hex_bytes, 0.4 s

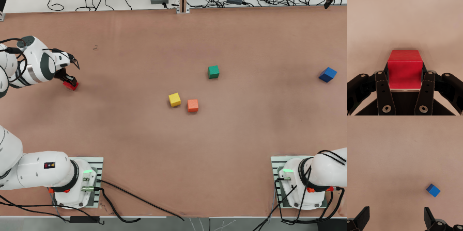R 591 624 635, 4 100 1, 100 -4 1, 88. L -597 1000 532, -1 100 0, 92 0 -39, 50. Camera 1031, -3 95 32, 100 3 0

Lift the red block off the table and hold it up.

7F079E81E8517FF8000087FF8006A4800800800E40
